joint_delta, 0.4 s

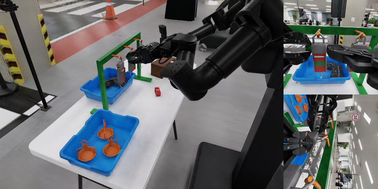R joints -42 -46 70 -92 -53 -13 2, 565 -24 275, 67 74 -8, 74 -67 0, 0. L joints -47 35 -79 -122 -42 72 -26, 561 50 281, 89 -18 -41, -42 -1 -91, 17. Camera 114 933 721, 32 -76 -57, -92 -39 0

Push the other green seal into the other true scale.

R500497499501499498505500 L502506502498501491502513
